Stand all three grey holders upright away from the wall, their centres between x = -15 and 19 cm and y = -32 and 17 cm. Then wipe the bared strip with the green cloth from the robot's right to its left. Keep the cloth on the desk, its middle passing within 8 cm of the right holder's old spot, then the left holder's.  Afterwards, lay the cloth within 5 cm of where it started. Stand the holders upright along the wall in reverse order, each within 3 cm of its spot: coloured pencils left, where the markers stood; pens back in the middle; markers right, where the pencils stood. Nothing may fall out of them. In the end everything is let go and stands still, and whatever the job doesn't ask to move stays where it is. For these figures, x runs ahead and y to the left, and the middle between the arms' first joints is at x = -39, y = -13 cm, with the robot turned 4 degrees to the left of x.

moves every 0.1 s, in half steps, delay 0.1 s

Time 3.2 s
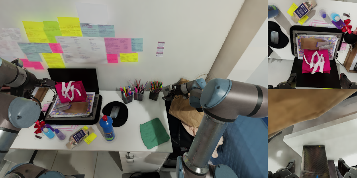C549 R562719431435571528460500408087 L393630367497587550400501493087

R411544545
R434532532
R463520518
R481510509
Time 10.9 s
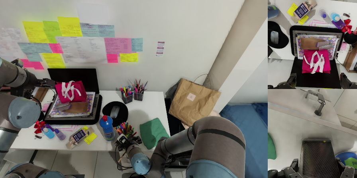C549 R492725343476571566406500466076 L393630367497587550400501493087

R500502500500500500514
R500504500500500500511
R502506500500500500511
R502504500500500500511
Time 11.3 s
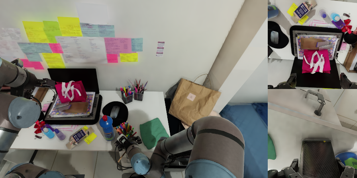C549 R492725343476571566406500466076 L393630367497587550400501493087

R502504500500500500510
hold
hold
hold
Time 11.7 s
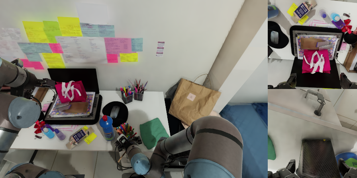C549 R491725343476571567406500466087 L393630367497587550400501493087

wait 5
R503492490498500500500
R514476467492500498500
R532458434486500497500
R550444405480502495500
R562442391478502493500
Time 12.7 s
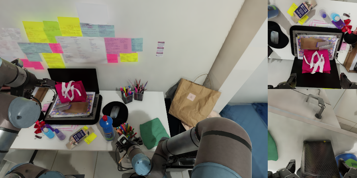C549 R494724339477573564406500466087 L393630367497587550400501493087

R560452401480502493500
R546466429486502495500
R531480454492502498500
R515488475
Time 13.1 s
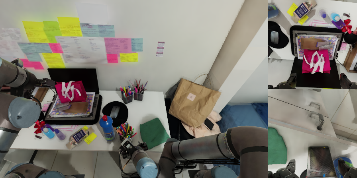C549 R500718329479578559406500466087 L393630367497587550400501493087

R507494486
R502496494
R500496496
hold
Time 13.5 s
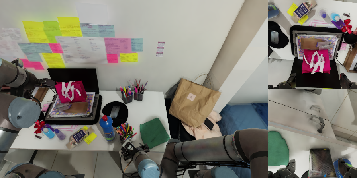C549 R502717326480579558406500467087 L393630367497587550400501493087

hold
R500490504500498500500
R505466516498492500500
R512432533496484500500
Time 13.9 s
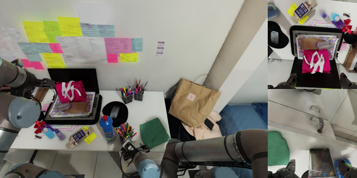C549 R502716326480579558406500467087 L393630367497587550400501493087

R521396549496476500500
R535364556498470500500
R545344557500464500500
R553338549504464502500
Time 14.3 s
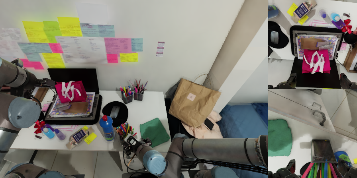C549 R504705330475580554409500459087 L393630367497587550400501493087

R554352537506466502500
R545382525506472502500
R531422516506482502500
R519454509504488502500
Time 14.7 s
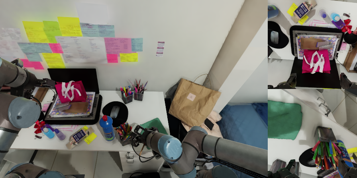C549 R510688335467579552415500447087 L393630367497587550400501493087

R510476507502494500500
R504488504
R502494502
R500496502
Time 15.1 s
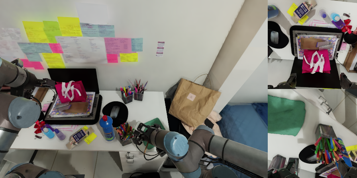C549 R512684336465578551417500444087 L393630367497587550400501493087

hold
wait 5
R498502504
R493498514496506500500
R486496529494514502500
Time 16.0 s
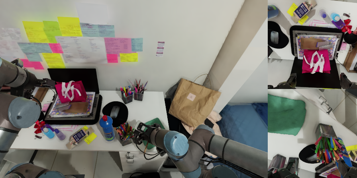C549 R512683336465579551418500443087 L393630367497587550400501493087

R477492547488524501500
R468490568484534499500
R459488588480544499500
R450490605478554499500
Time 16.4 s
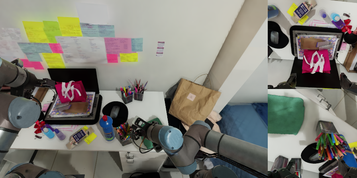C549 R509682341469581551413498451087 L393630367497587550400501493087

R443492623476562497500
R436498636476570497500
R431506648476576495500
R427516658478582495500
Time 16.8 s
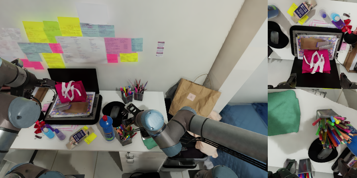C549 R502681355482586548404495474087 L393630367497587550400501493087

R424526666482586493500
R424538668486590491500
R426550670491592489500
R428562668495592488500
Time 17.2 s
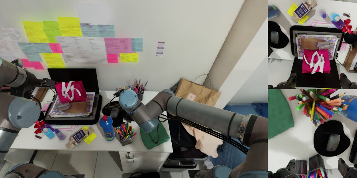C549 R493684375501590544400497509087 L393630367497587550400501493087

R432574662499592486500
R439584657505590484500
R445592647509586482500
R452598637513580483500
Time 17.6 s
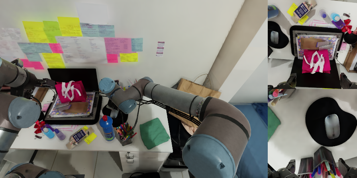C549 R485692395522590538411502546087 L393630367497587550400501493087

R461600624515574483500
R467602612517568483500
R474600599519562483500
R481594585519556483500
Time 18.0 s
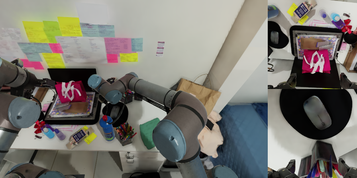C549 R479703410540585533431505572087 L393630367497587550400501493087

R486586571519548485500
R491574558517540487500
R495560544515530489500
R498544530510522493500
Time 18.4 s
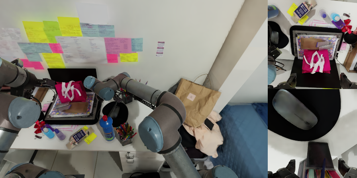C549 R477714419552580530447502585087 L393630367497587550400501493087

R499530520508514494500
R499518510504508496500
R500510506
R500506502
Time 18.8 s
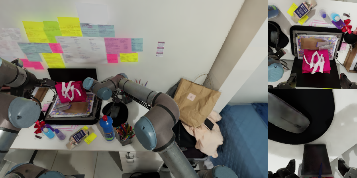C549 R477718422556578529454500589087 L393630367497587550400501493087

hold
hold
hold
hold
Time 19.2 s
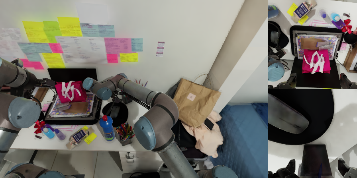C549 R477719422557577529454500589087 L393630367497587550400501493087

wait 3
R521512511
R560538532
R582550541500498500500
R574540538
R553526525
R531512516
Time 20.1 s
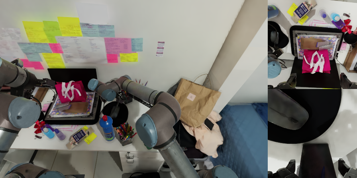C549 R484724426557577529454501589087 L393630367497587550400501493087

R516502509
R508498504
R504496502
R504496502
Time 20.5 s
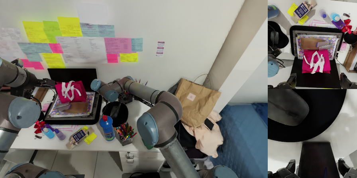C549 R487726427557577529454501589087 L393630367497587550400501493087

R502496502
hold
hold
hold
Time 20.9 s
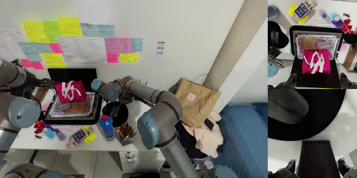C549 R487725428556577529454500589087 L393630367497587550400501493087

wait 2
R498500498500500500460
R498502498500500500460
R498502498500500500460
R498500500
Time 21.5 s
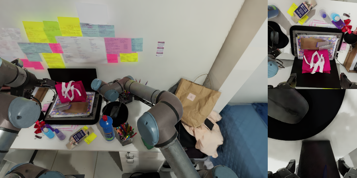C549 R487725428556577529454500589082 L393630367497587550400501493087

R498490498500500500460
R500478498500500500460
R500472500500500500460
R500474500
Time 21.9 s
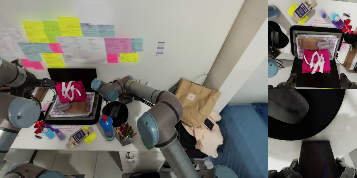C549 R487724427557577529454501589077 L393630367497587550400501493087

R500478500
R500488500
R500492500
R498494500
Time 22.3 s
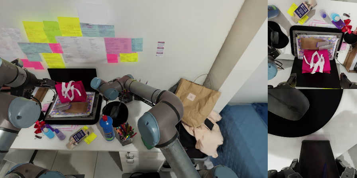C549 R487722427557577529454501589077 L393630367497587550400501493087

R498496500
hold
hold
hold
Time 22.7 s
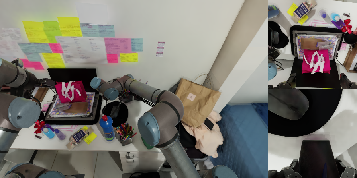C549 R487721427556577529454500589077 L393630367497587550400501493087

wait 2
R504498494
R515494475500498500490
R531488448500494500490
R551486415500492500490
R571482386500488500490
R588484365500488500490
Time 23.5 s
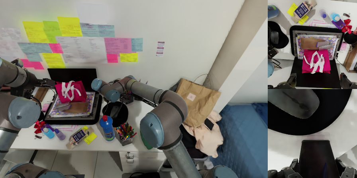C549 R490720422556577530452500588077 L393630367497587550400501493087

R597486355500488500490
R594490363500488500490
R579494390500490500490
R556498425500494500490
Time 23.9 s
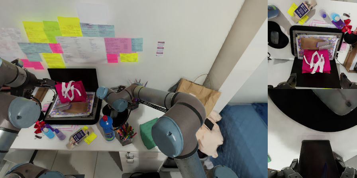C549 R500718406554577533448500585077 L393630367497587550400501493087

R535500454
R519502475
R511502489
R504502494
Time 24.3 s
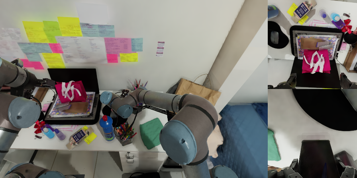C549 R506717399553578534446500584077 L393630367497587550400501493087

R502502498
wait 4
R512504507
R539510518498496502490
R582520535498494502490
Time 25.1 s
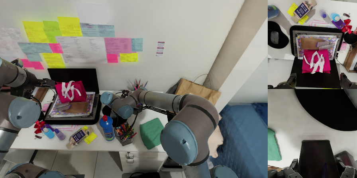C549 R506718399553577534446500584077 L393630367497587550400501493087

R633528552498490504490
R677532556498488504490
R711534554498486502490
R726528541500484500490
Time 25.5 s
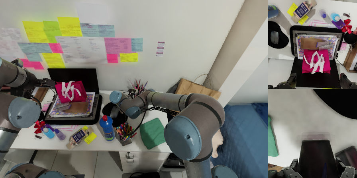C549 R520721404551578535443500582077 L393630367497587550400501493087

R725522525502484498490
R700514510502486498490
R656508501502490496490
R604504498502494498490
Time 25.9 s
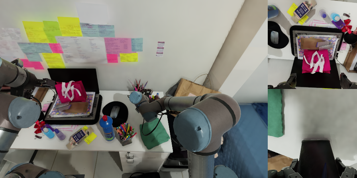C549 R546724408549578539438500578077 L393630367497587550400501493087

R562502498
R532500498
R516500499
R508500500
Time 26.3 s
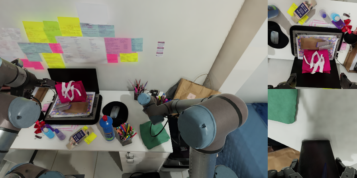C549 R555724408549577540436500577077 L393630367497587550400501493087

hold
hold
hold
hold
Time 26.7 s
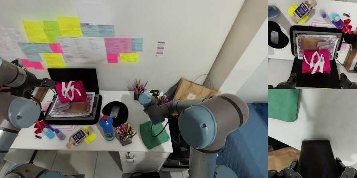C549 R557724408549577540436500577077 L393630367497587550400501493087

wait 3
R498502500500500500514
R498504500500500500510
R498506498500498500510
R498506498500500500510
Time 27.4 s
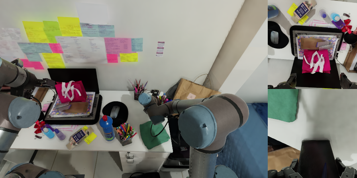C549 R556724408548578540436500577077 L393630367497587550400501493087

R500506498500500500510
R500506498
R502506498
R502504498
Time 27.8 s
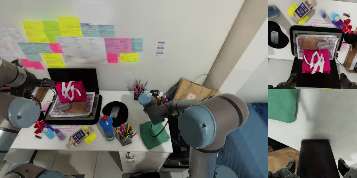C549 R556724408548578541436500577087 L393630367497587550400501493087

R502504498
hold
hold
hold
hold
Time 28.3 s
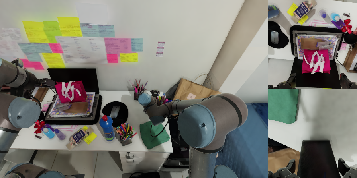C549 R556725408548578540436500577087 L393630367497587550400501493087

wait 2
R486496493502500496500
R465490480504498492500
R452486471507498490500
R455486475506498492500
R467490482506498494500
R481494489
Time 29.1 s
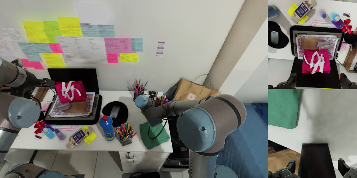C549 R552724405551575542436500577087 L393630367497587550400501493087

R488496493
R494498498
R496500498
hold
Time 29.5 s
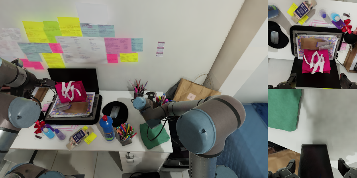C549 R550723404551574544435500576087 L393630367497587550400501493087

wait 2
R492500506498498500500
R471500518498488502500
R438498536496472502500
R399494556496454504500
R364488572496438504500
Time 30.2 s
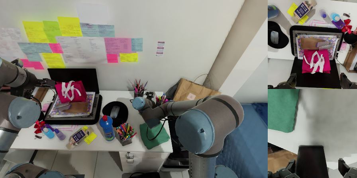C549 R547723406549574546432500573087 L393630367497587550400501493087

R339484581498428502500
R325478582502422500500
R327476576504422498500
R344474565506430496500
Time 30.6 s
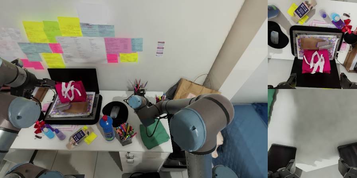C549 R532722413536576555417500555087 L393630367497587550400501493087

R379478547506444496500
R418484531504464498500
R451490519502478498500
R475494511502488500500
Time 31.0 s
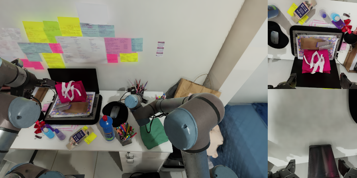C549 R514719421520574564404500529087 L393630367497587550400501493087

R488496505
R494498504
R498498502
hold
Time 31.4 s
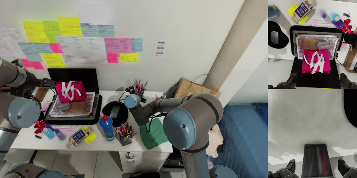C549 R512719421517573566403500526087 L393630367497587550400501493087

hold
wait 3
R507512524
R518538569
R523552593
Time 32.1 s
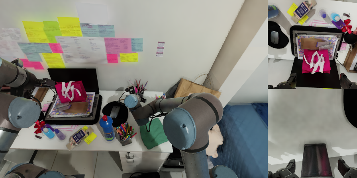C549 R512719422517573566403500525087 L393630367497587550400501493087

R519546583
R515532559
R508518535
R505510518
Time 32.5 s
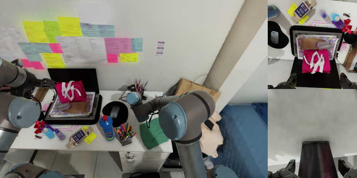C549 R514724432517573566403500525087 L393630367497587550400501493087

R502504508
R500502504
hold
hold
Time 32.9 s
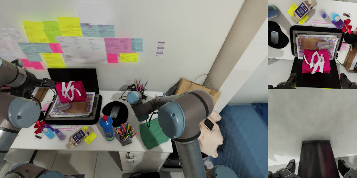C549 R514725433517573566403500525087 L393630367497587550400501493087

hold
hold
R500500500500498500460
R500500500500498500460
R500500500500498500460
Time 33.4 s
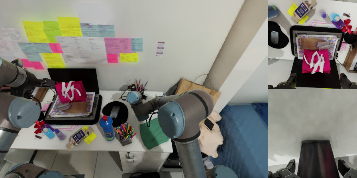C549 R514725433517573566403500525087 L393630367497587550400501493087

hold
R502488498500500500460
R502476498500500500460
R502470498500500500460
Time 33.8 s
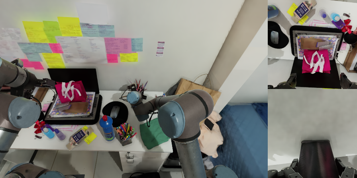C549 R514725433517573566403500524077 L393630367497587550400501493087

R500472500
R500478500
R500486500
R500490502
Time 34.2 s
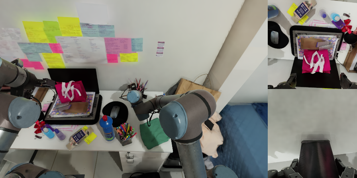C549 R514723433516573566403500524077 L393630367497587550400501493087

R500494502
R500494502
R500496502
R500496502
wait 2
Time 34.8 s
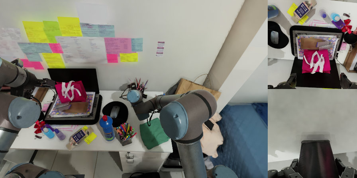C549 R514722433516573566403500524077 L393630367497587550400501493087

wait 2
R498502492498496500490
R496504472494482500490
R491506443492464502490
R487506407490442501490
